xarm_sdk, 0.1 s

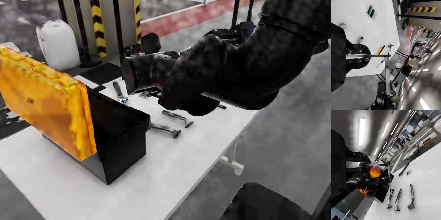R 350 -42 264, 76 64 -12, -55 53 -65, 15. L 394 3 142, 10 -91 -40, -83 -30 48, 12. Camera -36 663 544, 51 -65 -57, -79 -62 0
right.set_servo_cartesian([350.4, -41.8, 264.1, -100.8, 48.9, -57.7])
right.set_gripper_position(119)
left.set_servo_cartesian([394.4, 3.2, 142.0, 129.8, -51.6, -27.0])
left.set_gripper_position(98)

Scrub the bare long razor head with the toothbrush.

right.set_servo_cartesian([350.2, -41.6, 264.1, -100.8, 49.0, -57.8])
right.set_gripper_position(0)
left.set_servo_cartesian([400.1, 4.0, 129.7, 129.7, -51.4, -26.9])
left.set_gripper_position(65)
